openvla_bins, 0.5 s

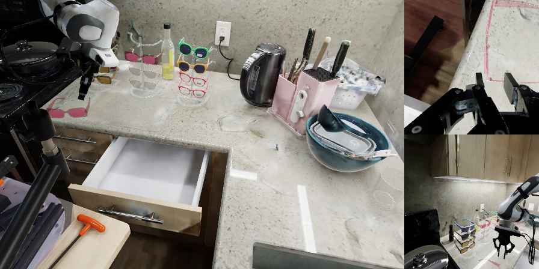R -446 -149 963, -47 74 49, -21 -63 75, 31. Camera 613, 5 -78 -63

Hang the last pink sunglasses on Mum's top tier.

117 148 145 128 128 128 88
